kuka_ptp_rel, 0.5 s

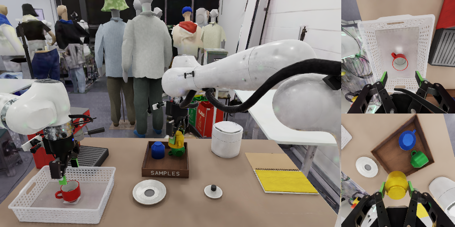R joints 23 20 11 -90 1 109 -23, 554 -53 157, -6 6 -100, 83 -55 -8, 67. L joints -41 -32 28 -152 17 123 -114, 369 326 111, 1 -2 -100, 100 -3 1, 82. Camera -240 -25 624, 92 0 -40, 1 -100 1

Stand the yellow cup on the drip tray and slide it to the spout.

R: PTP_REL {A1 -5.36, A2 1.75, A3 0.91, A4 1.33, A5 16.30, A6 -4.05, A7 3.27}
R: GRIP(26.3)
L: PTP_REL {A1 -3.21, A2 2.96, A3 -1.76, A4 6.85, A5 -6.22, A6 -2.70, A7 -0.34}
